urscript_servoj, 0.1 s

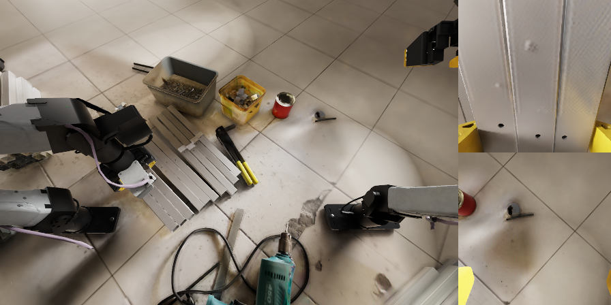R joints -13 76 99 -84 -5 -10, 267 -448 317, 49 -2 -87, -3 -100 1, 94. L joints -54 73 44 -60 0 80, 116 246 65, 2 -1 -100, -73 68 -3, 68. Camera -77 -4 552, 47 -2 -88, -1 -100 2
servoj([-0.2243, 1.3185, 1.7222, -1.4745, -0.0797, -0.1778]) # right
rq_move(0) # right
servoj([-0.9349, 1.2721, 0.7656, -1.0411, -0.0006, 1.3919]) # left
rq_move(70) # left

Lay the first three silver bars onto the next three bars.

servoj([-0.9127, 1.4242, 0.9301, -1.0454, 0.0033, 1.4211]) # left
rq_move(181) # left
